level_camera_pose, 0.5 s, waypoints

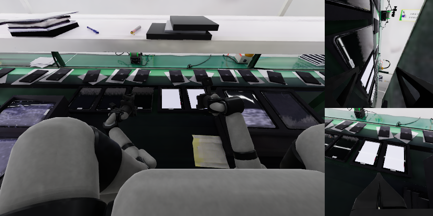R 200 446 494, -19 58 79, 97 0 24, 0. L -172 522 558, 25 18 95, 0 -98 18, 90. Base. Camera 638, 0 72 69, 100 -1 0
R550611374481558579597500524000 L457631389525518595500402518090 B500500500

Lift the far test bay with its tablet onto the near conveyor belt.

R550612374481559579597500523000 L453626390527515595501401515090
